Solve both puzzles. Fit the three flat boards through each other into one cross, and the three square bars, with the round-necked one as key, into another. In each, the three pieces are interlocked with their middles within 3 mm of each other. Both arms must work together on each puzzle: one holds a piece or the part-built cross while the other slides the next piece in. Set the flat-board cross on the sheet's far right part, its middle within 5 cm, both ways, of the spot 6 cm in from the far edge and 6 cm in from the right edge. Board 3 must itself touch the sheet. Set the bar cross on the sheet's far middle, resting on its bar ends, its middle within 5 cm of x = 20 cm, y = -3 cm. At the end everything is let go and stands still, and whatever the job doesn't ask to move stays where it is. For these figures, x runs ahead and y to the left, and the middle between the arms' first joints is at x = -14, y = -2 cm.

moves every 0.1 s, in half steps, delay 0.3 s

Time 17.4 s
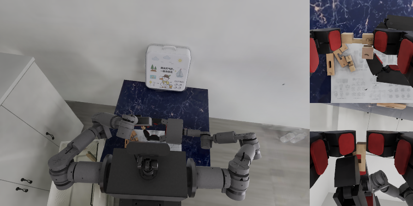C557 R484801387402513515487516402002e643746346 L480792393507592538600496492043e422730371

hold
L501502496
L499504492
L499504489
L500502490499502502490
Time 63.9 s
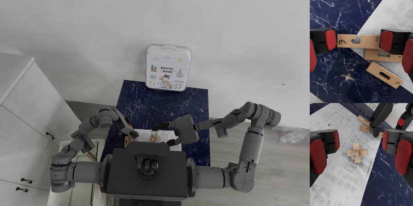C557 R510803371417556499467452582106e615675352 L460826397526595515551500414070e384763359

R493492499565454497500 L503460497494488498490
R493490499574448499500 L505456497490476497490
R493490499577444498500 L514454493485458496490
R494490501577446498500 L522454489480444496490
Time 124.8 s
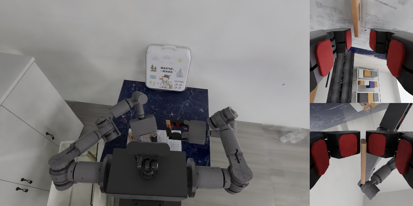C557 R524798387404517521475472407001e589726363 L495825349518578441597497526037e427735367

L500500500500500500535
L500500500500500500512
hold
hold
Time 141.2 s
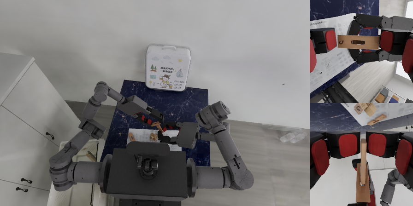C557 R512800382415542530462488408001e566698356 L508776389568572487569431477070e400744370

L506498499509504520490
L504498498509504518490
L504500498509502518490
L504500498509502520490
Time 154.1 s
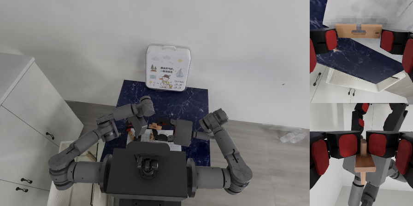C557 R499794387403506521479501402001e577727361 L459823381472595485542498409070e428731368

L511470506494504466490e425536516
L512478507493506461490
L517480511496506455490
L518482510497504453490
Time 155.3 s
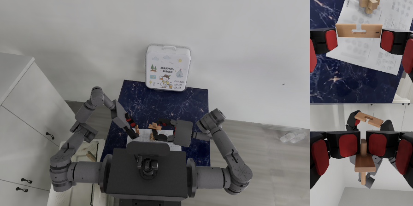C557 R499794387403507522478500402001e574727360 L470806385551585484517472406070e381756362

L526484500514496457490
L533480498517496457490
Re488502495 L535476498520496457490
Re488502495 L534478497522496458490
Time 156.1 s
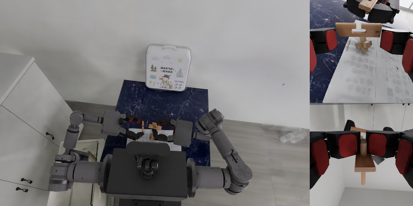C557 R499794386403507522478500402001e573728359 L483797386592540504508492401070e372784324

L513494497509498486490
L506496499504498493490
hold
hold
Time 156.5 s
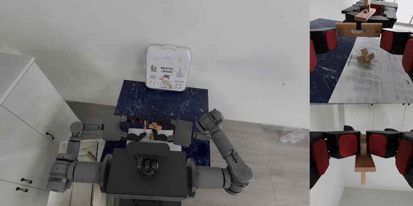C557 R499794387403507522478500402001e573728359 L487795386597524510510501400070e376790310

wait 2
L504494498503500500490
L508492496506500499490
L513488497507498501490
L513488497508496499490
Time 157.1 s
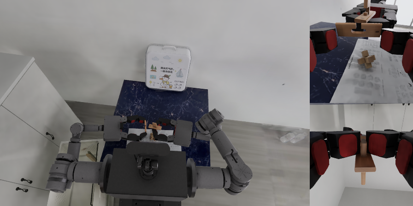C557 R499794387403507522478500402001e573728359 L487795386597523511511501401070e378791308

L510492498506498499490
L508498499
L504498501
hold
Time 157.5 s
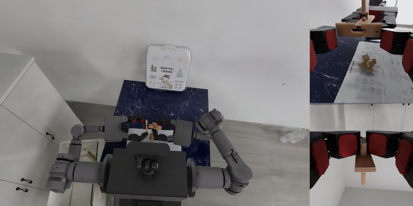C557 R499794387403507522478500402001e573728359 L489793385597522513512506401070e379792306

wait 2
L499506502497500503490
L497512503496502505490
L497506503
hold
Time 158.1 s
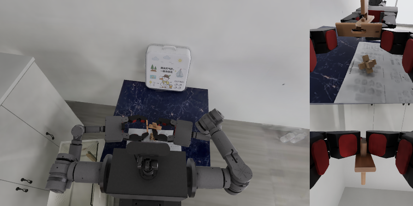C557 R499794387403507522478500402001e573728359 L490792386597522513512505401070e380792307

hold
hold
L501500498
L504496498499502502490
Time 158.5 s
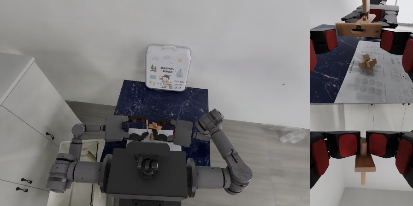C557 R499794387403507522478500402001e573728359 L490793386597523512511505401070e379791309

L510492498
L511488499502502501490
L509494502
L506500505500502500490
L503502505500508500490
L501502506500514500490
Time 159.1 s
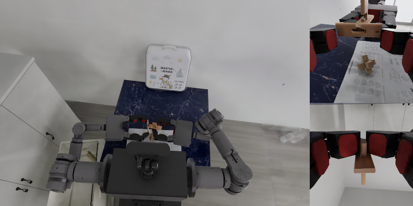C557 R499794387403507522478500402001e573728359 L491792386596525511510505401070e379791312

L500500503503516500490
L500498503503518500490
L502498504501520498490
L502496504501518498490
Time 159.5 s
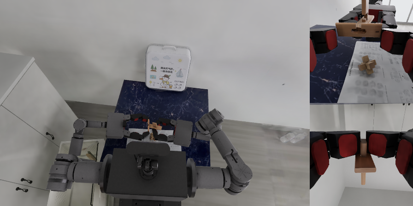C557 R499794387403507522478500403001e573728359 L492792387597524503502505400070e379788319

L504494501503518500490
L507492501503520500490
L506494502501516498490
L504494501501512498490
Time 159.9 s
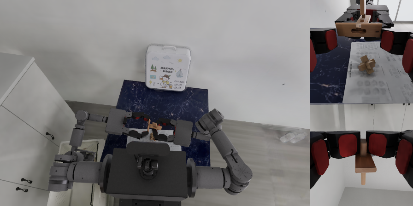C557 R499794387403507522478500403001e573728359 L493792387597524490488506401070e378783332

hold
hold
hold
hold
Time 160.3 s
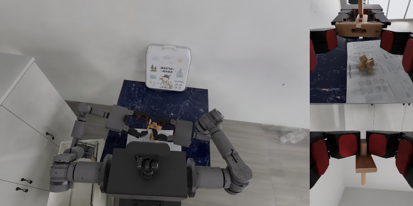C557 R499794387403507522478500403001e573728359 L493792388595524482479507402070e379778340

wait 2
L501500498500500503490
L503500500502502504490
L506498499503502505490
L508498499502500507490
L510500498500498503490
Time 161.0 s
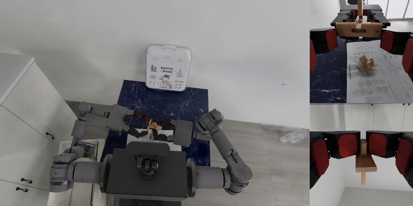C557 R499794387403507522478500403001e573728359 L493791387595525481478507403070e379778341

L510502498498496496490
L511502496498494493490
L511502496496494492490
L508498496497496495490
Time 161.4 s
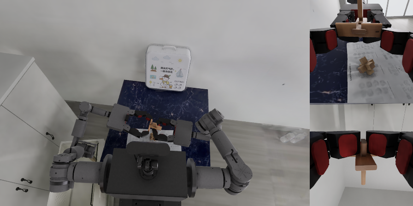C557 R499794387403507522478500403001e573728359 L495792387595526482479507402070e379779340

L505494497498496496490
L498492499
L493492502
L493488502
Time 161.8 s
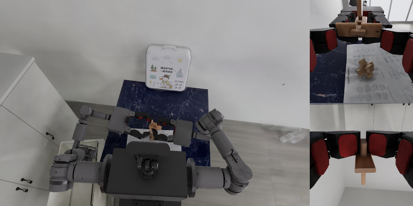C557 R499794387403507522478500403001e573728359 L497791386597521485484507402070e380781336

L496486502
L497486500
L497486500
L505488497
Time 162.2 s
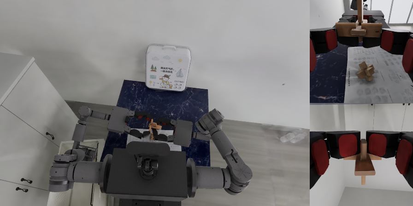C557 R499794387403507522478500403001e573728359 L496789386597520485484507402070e380782336

L512490495
L511494496
L508500496
L506500499
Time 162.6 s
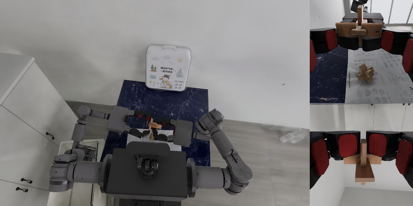C557 R499794387403507522478500403001e573728359 L496786386597520486484507402070e380782336

hold
hold
hold
L503500500500504500490
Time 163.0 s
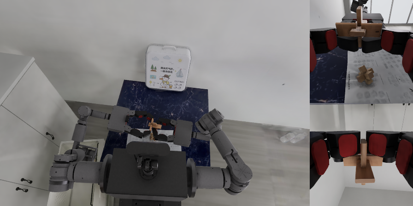C557 R499794387403507522478500403001e573728359 L497786386597520485484507402070e381781337

L506500499501508498490
L507500501501506498490
L508498499501504498490
L508498499
L508498499
L507500498
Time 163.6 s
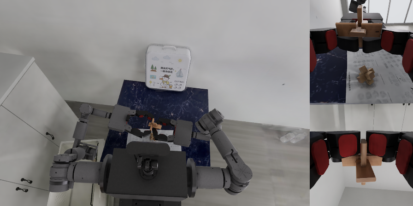C557 R499794387403507522478500403001e573728359 L499786386596520482481507402070e381780339

L505500497
L504500498
hold
hold
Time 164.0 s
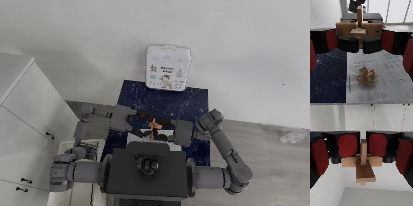C557 R500794387403507522478500403001e573728359 L500786386596520482480508402069e382780339

hold
L497500500499502502490
L493502502
L494496501
L496494499
L498496499
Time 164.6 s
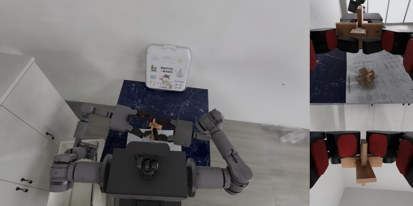C557 R499794387403507522478500403001e573728359 L500786386596520481480507402068e382780340

hold
hold
hold
L506498499
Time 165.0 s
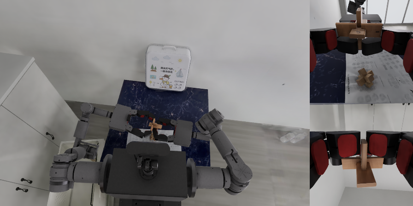C557 R499794387403507522478500403001e573728359 L500785385596520481479507402068e382779340

L513498497
L513500497
L508500496
L505500497
hold
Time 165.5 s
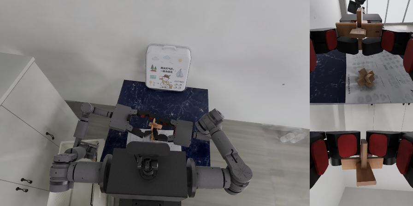C557 R499794387403507522478499403001e573728359 L501785385596520481479507402068e383779340

hold
hold
L504500498
L507502498
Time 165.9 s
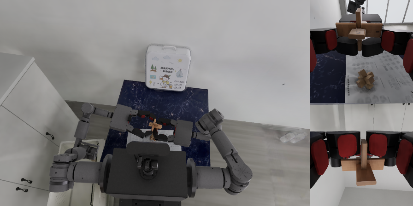C557 R499794387403507522478499403001e573728359 L501785385596520481479507402068e383780340

L510500498
L510498498
L510498498498502499490
L510500498
L506498499
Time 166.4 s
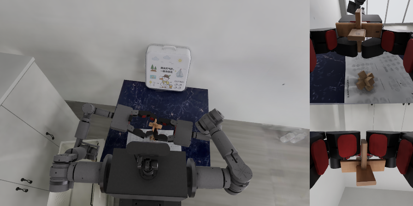C557 R499794387403507522478499403001e573728359 L503785384596520481479507402068e384780340

hold
hold
hold
hold
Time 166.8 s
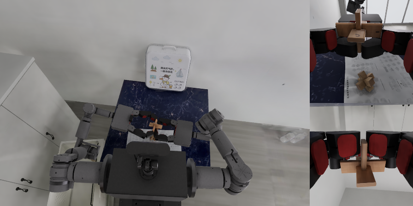C557 R500795387403508522478499403001e573728359 L504786385596520481479507402067e385780340

L504498498
L505496497
L507496498500502497490
L508496496
L507496498
L505496497
L505496497
L505496497
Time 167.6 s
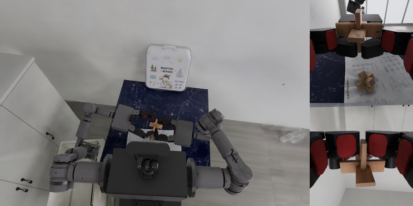C557 R500795387403508523477499403001e573728359 L504786385596520480479506403067e385780341

L504496498
L504496498
L505496497
L504496495
L504496495
L504496498
L504496498
L503496497
L503496497
L486498507500500500540
L469502516502500501540
L474500512502500501540
L484500507500500500511
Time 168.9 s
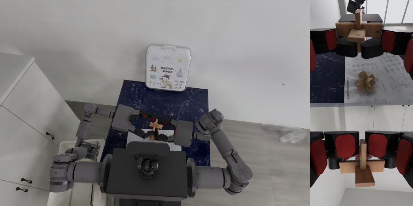C557 R500795387403508522477499403001e573728359 L504786385596519480478506403067e385779341

L493500505500498500518
L499500502500498500508
L500490500
L498478499
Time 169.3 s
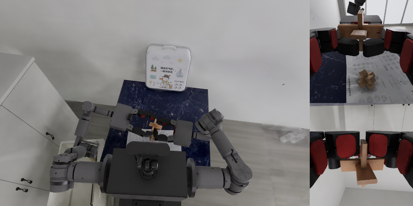C557 R500795387403507522478499403001e573728359 L501785386596519480478507403106e383778342

L509478495500506497500
L520484491497512495500
L524488493497514495500
L524486493498514493500
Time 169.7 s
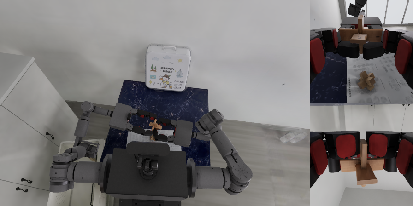C557 R500795387403507522478499403001e573728359 L501781386596518478476507403106e385776345

L513492497498508496500
L503496500
hold
hold
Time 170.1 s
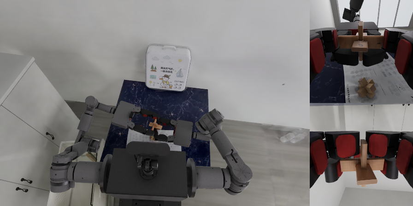C557 R500795387403507522478499403001e573728359 L505780385595515471470506405106e387773350

hold
L500500500500500500474
L500500500500500500474
hold
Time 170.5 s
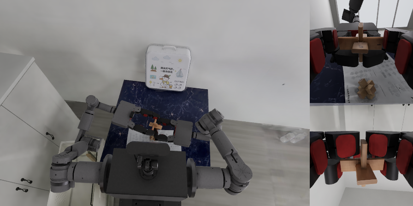C557 R500795387403507522478499403001e573728359 L505780385595514471470506405106e388772351

L500500500500500500511
hold
hold
L500500500500500500515
